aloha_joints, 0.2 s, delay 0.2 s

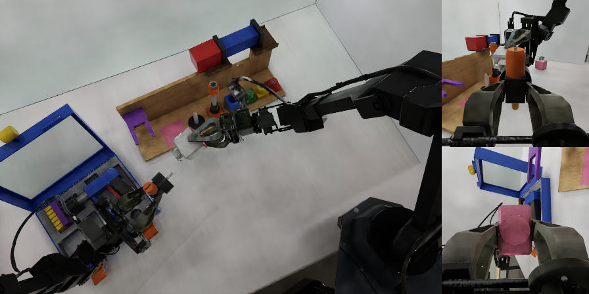R joints 5 29 35 -71 -68 106, 400 -56 155, 35 91 -21, 3 -24 -97, 38. L joints 0 41 42 73 -91 -8, 340 86 143, 29 -96 4, -96 -29 0, 26. Camera 153 15 763, 31 -17 -94, -51 -86 -1
[-0.003, 0.719, 0.732, 1.281, -1.595, -0.134, 0.38, 0.080, 0.513, 0.604, -1.236, -1.185, 1.857, 0.56]

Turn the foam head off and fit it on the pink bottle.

[-0.002, 0.719, 0.732, 1.281, -1.595, -0.134, 0.00, 0.170, 0.347, 0.661, -1.108, -0.804, 1.750, 0.00]
